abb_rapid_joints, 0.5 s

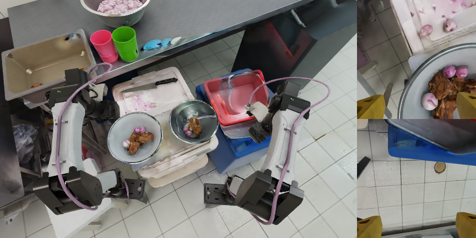R joints -22 73 70 -77 4 -58, 211 -330 182, 15 -13 -98, 56 -80 19, 60. L joints 16 70 71 -73 10 5, 246 271 198, 34 -8 -94, 14 -98 14, 60. Camera -100 -28 840, 46 3 -88, 6 -100 0
T_ROB_R: MoveAbsJ [-22.3,72.7,70.5,-76.9,3.8,-58.1], vmax, fine, tool0;
T_ROB_R: g_MoveTo 60.4;
T_ROB_L: MoveAbsJ [16.3,70.4,70.7,-72.5,10.1,5.1], vmax, fine, tool0;
T_ROB_L: g_MoveTo 59.6;

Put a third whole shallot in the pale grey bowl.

Stop;
